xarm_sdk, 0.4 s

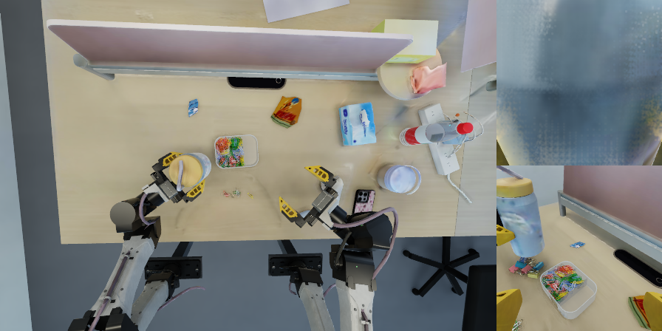R 359 -150 252, 62 74 -26, 77 -63 2, 94. L 392 122 180, 60 -80 -5, -80 -60 0, 83. Camera 459 1 762, -10 -6 -99, 1 -100 6
right.set_servo_cartesian([359.0, -150.1, 252.0, 175.2, -75.2, 55.2])
right.set_gripper_position(846)
left.set_servo_cartesian([391.6, 122.0, 179.6, -179.7, -87.2, -53.6])
left.set_gripper_position(751)

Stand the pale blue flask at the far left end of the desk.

right.set_servo_cartesian([366.8, -205.9, 235.6, 184.0, -75.0, 31.9])
right.set_gripper_position(842)
left.set_servo_cartesian([403.2, 175.4, 173.0, -193.7, -86.6, -28.0])
left.set_gripper_position(616)
